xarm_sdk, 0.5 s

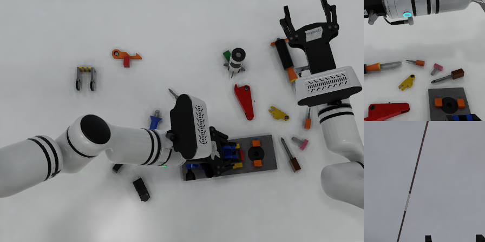R 564 -195 146, 99 10 -8, 12 -96 25, 62. L 311 -40 69, 4 -70 -71, -100 -6 0, 25. Camera 168 60 929, 24 -1 -97, -6 -100 0
right.set_servo_cartesian([563.8, -195.3, 145.9, 108.7, -74.8, 77.7])
right.set_gripper_position(850)
left.set_servo_cartesian([311.3, -39.6, 68.9, 179.9, -44.9, -86.3])
left.set_gripper_position(337)

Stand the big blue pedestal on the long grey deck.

left.set_servo_cartesian([313.4, -54.3, 68.9, 179.9, -44.7, -86.3])
left.set_gripper_position(0)
